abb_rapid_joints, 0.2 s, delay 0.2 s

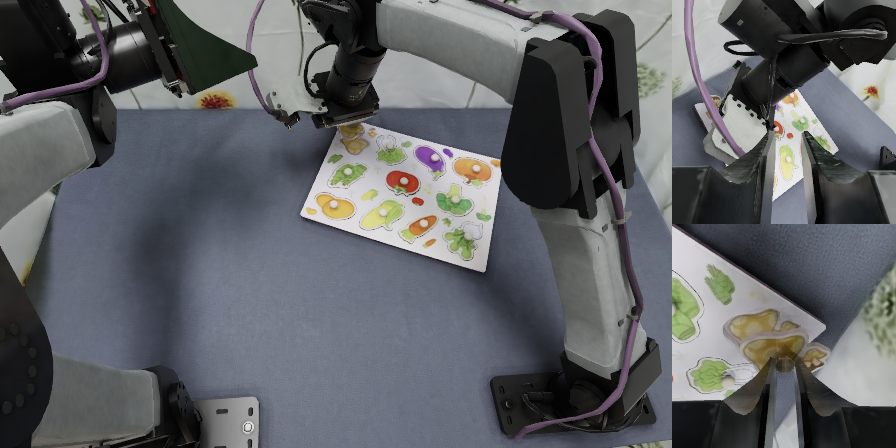R joints 32 135 119 -59 -3 -77, 449 -1 59, 19 19 -96, 92 31 24, 13. L joints 10 87 50 35 72 -31, 369 144 251, 46 -89 -1, -74 -40 54, 18. Camera -25 77 565, 48 -7 -88, -8 -100 4
T_ROB_R: MoveAbsJ [32.1,134.6,118.8,-59.4,-3.5,-77.3], vmax, fine, tool0;
T_ROB_R: g_MoveTo 12.5;
T_ROB_L: MoveAbsJ [10.1,87.1,50.5,34.7,72.4,-31.0], vmax, fine, tool0;
T_ROB_L: g_MoveTo 18.2;

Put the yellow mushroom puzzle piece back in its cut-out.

T_ROB_R: MoveAbsJ [31.3,136.8,118.3,-60.5,-5.7,-80.6], vmax, fine, tool0;
T_ROB_R: g_MoveTo 0.0;
T_ROB_L: g_MoveTo 18.7;
